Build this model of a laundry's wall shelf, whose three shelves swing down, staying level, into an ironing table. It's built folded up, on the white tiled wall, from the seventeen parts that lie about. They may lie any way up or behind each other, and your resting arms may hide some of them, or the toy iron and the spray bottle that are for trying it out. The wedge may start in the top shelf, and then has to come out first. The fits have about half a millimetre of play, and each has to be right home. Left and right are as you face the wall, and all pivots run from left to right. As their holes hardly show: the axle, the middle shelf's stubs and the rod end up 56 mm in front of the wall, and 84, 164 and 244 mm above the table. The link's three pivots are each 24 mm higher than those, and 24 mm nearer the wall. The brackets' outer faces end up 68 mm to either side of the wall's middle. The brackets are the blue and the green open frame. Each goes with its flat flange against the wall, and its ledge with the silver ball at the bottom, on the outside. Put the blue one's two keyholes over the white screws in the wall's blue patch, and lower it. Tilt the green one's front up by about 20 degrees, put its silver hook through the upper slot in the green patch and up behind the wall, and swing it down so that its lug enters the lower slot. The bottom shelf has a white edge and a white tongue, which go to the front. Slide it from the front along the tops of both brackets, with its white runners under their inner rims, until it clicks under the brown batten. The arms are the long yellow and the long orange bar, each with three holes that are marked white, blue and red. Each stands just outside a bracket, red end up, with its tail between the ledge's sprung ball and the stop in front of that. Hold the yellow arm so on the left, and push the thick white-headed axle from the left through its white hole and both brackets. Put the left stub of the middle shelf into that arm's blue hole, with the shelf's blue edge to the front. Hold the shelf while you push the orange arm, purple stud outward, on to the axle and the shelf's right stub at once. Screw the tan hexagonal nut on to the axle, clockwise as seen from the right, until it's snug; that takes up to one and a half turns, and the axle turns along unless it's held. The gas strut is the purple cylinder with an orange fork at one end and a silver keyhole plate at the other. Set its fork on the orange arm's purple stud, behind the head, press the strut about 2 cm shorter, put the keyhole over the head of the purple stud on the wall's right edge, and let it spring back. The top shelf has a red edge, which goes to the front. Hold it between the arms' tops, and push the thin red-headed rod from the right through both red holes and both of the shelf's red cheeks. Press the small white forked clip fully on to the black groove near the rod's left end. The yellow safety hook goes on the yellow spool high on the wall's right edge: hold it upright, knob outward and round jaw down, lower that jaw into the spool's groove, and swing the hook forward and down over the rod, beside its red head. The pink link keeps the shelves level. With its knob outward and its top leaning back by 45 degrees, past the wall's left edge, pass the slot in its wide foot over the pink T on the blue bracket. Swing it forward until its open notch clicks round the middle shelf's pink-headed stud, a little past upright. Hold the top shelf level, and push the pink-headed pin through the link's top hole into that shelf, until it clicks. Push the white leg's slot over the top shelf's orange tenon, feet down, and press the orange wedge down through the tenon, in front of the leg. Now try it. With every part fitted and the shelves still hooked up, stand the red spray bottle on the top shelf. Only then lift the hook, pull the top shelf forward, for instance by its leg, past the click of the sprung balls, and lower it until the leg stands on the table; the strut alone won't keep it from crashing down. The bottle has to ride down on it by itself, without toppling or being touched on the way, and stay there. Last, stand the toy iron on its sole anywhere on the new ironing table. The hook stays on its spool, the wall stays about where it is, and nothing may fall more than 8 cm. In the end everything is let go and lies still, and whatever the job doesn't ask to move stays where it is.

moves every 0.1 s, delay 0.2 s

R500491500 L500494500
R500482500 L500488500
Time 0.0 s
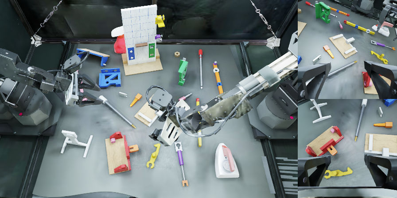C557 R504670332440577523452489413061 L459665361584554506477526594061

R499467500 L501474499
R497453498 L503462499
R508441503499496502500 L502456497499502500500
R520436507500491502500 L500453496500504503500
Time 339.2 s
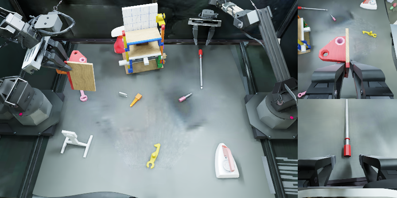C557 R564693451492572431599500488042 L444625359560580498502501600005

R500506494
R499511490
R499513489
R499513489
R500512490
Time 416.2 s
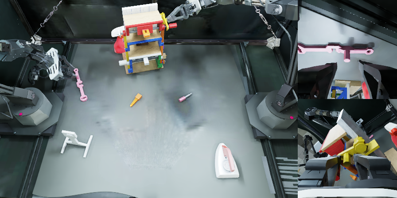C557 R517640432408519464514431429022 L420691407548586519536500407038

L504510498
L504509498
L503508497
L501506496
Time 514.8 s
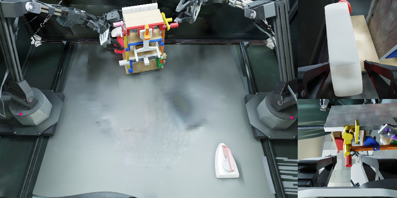C557 R526641438425498433499400505039 L471690451571571505492502600060

L500500500501500500460
L500500500501500500460
L500500499500500500460
L500499499500500500460
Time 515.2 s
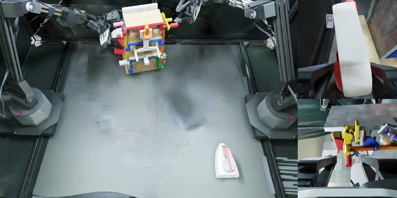C557 R526641438425498433499400505039 L471690452571570505492501600047

L499500499500500500460
L499500499500500500460
L499491499
L499481499
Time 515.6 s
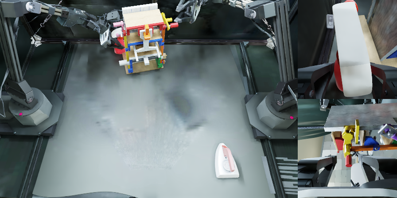C557 R526641438425498433499400505039 L471690452571570505492501600046

L497469498505501500490
L495461497510501498490
L490457492517500497490
L485458487520500497490
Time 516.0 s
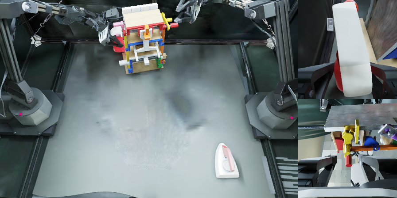C557 R526641438425498433499400505039 L470685451571570506492499600046

L481454482522500497490
L478451477521500497490
L476447474520500496490
L475447471519500496490
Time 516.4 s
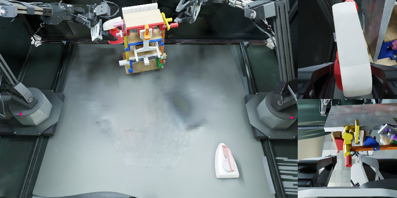C557 R526641438425498434499400505039 L465669447574564522493474596046

L474448470518499497490
L475449470517499498490
L475450470515499498490
L476451470513499498490
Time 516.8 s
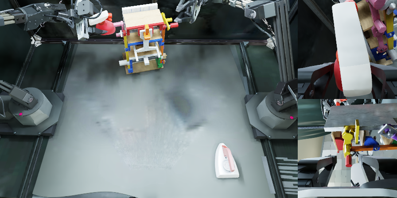C557 R526641438425498434499400505039 L457648436577553536493452587046

L477452469512499499490
L479453469511499499490
L481453469510501500490
L483452469510504501490
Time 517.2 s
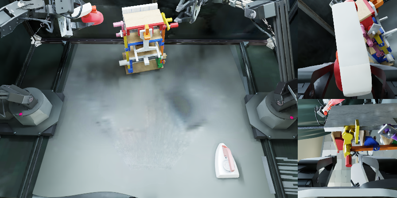C557 R526641438425498434499400505039 L449628424579542545490437577046

L487448469510508502490
L489447470509509503490
L494446470507512506490
L498446469505514508490
